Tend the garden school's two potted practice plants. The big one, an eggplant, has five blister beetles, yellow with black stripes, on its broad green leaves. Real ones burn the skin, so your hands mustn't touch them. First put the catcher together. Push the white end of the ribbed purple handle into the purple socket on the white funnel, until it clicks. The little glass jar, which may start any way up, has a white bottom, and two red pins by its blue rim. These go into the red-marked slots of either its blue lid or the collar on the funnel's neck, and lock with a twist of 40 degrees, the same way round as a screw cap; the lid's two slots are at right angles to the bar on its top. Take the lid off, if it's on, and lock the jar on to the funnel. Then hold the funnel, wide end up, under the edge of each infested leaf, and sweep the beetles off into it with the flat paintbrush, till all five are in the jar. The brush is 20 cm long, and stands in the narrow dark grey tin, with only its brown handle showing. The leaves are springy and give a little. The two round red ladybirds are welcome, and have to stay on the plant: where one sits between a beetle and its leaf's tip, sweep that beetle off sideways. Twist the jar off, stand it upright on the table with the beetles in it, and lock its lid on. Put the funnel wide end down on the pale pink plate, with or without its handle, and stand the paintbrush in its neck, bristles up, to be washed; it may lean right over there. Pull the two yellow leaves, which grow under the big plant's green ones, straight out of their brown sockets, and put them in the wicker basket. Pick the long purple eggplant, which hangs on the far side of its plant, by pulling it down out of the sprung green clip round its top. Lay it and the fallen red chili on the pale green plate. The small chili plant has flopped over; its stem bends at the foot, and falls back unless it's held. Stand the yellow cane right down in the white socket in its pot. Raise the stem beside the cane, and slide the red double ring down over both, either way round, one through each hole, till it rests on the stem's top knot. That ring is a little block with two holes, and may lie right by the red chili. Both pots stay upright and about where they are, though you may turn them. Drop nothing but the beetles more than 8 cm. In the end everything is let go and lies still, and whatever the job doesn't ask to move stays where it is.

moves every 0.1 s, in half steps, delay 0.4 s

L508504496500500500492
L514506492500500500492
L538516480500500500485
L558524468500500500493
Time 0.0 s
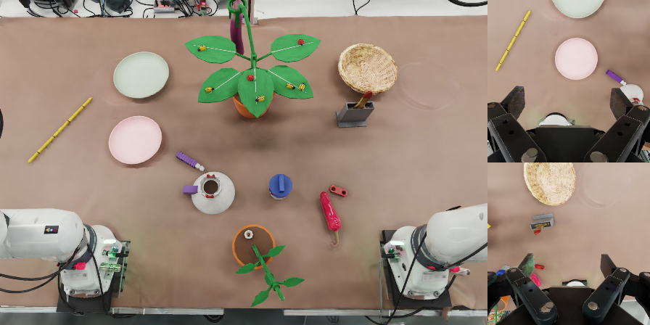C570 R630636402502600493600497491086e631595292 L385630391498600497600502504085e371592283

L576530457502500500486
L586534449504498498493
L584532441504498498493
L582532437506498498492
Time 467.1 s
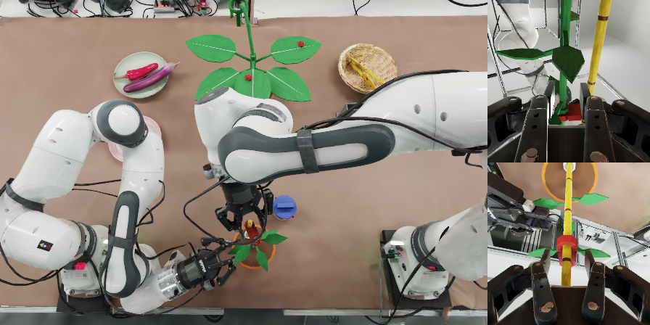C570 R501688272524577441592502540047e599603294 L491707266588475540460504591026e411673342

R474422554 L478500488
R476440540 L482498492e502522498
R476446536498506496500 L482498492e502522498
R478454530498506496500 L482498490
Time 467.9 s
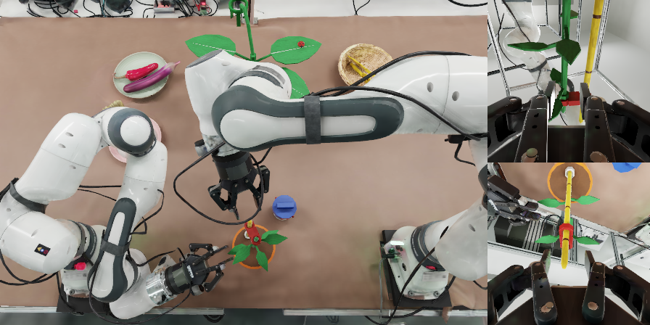C570 R497674282523578442591504541047e597605297 L484708263588474539460504592026e416674338

R486468516500504496500 L484500490
R486470514500504496500 L484500490
R488474510500504494500 L484500490
R488474510500504494500 L484500490
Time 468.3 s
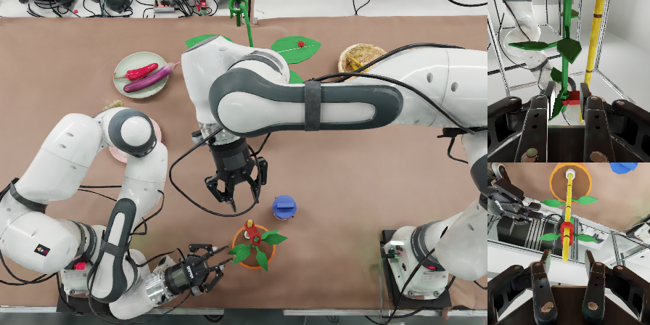C570 R496670285523578442591504541047e596606299 L484708263588474539460504592026e416674338

R488474508502504496500 L486500492
R488478506502504496500 L490502494
R490482504502504496500 L494504498
R492484502502504496500 L498506498
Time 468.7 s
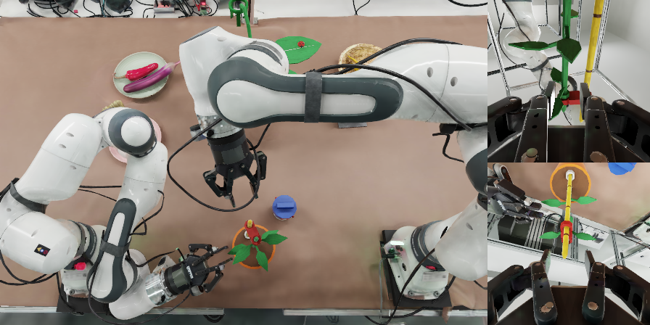C570 R495667287523578441591504541047e595607300 L484708263588474539460503592026e416674338

R492486502500504496500 L498506500
R492486502500504496500 L498506500
R492488500500504496500 L498506500
R492488500500504496500 L498506498
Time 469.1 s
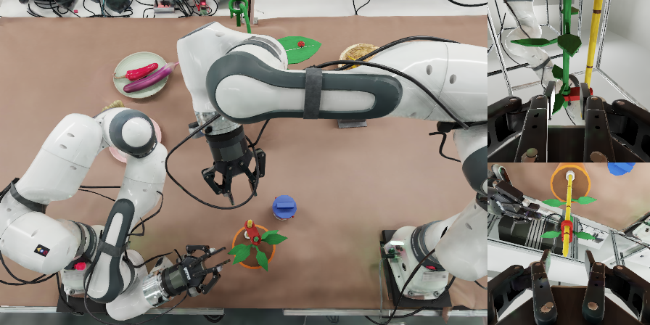C570 R495666288523578441591504541047e594608300 L482707262588474539460502592026e417674338

R494486500502504496500 L498504498
R494486500502504496500 L500506500
R494486500502504496500 L500506500
R494486500502504496500 L500506500
R494486500502504496500 L500504500
R494488500 L500504500
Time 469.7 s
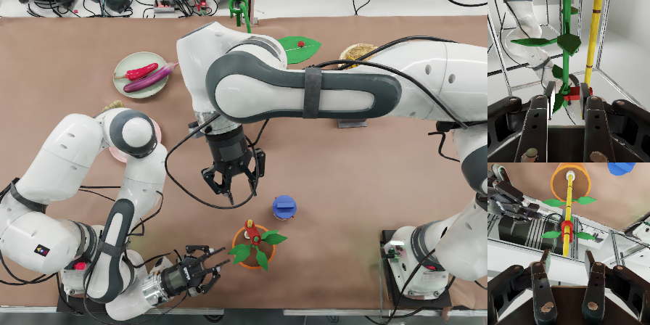C570 R495666288523578441591504541047e594608301 L482707262588474539460502592026e417675338

R494492500 L500504500
R496496502 L500504500
L500504500
L502506500
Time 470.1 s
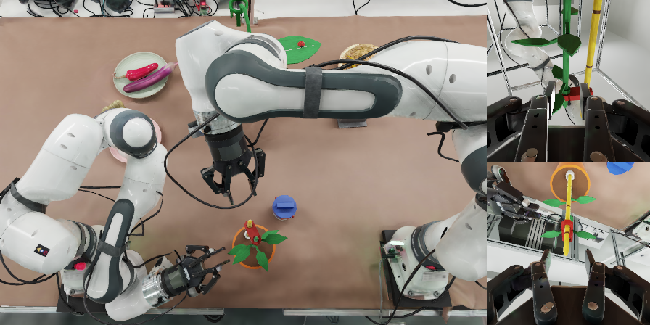C570 R495665288523578442592503540047e594608301 L482707262588474539460502592026e417675338

L502506502
L504504502
L504502504
L504502504
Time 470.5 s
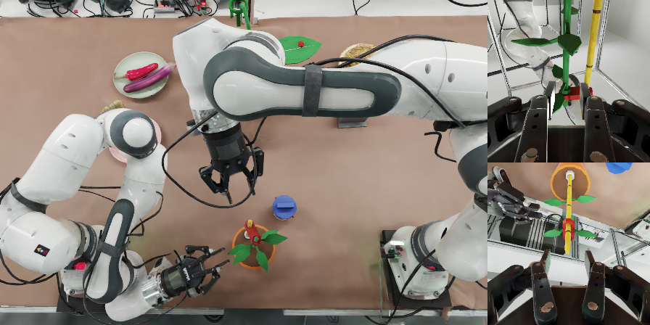C570 R494664288523578442592502539047e593609301 L482707262588474539460502592026e417675338

L504500504
L504500504
L504502504
L506502504
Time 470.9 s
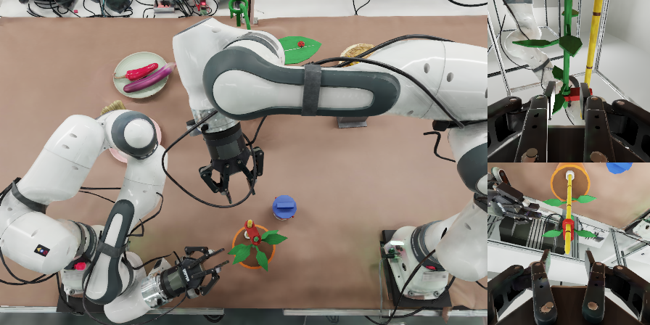C570 R494664288523578442592502539047e593609301 L482708261588475540459503591026e417677338

L506502504
L506502504
L506502504
L506502504
L506502504
L504502504
L504502502
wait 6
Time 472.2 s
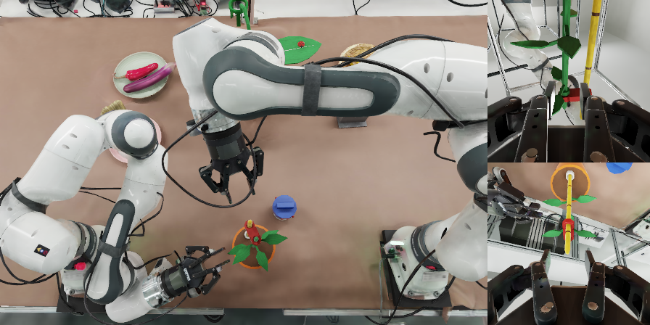C570 R494664288523578442592502539047e593609301 L482708262588474540459502591026e417677338

hold
hold
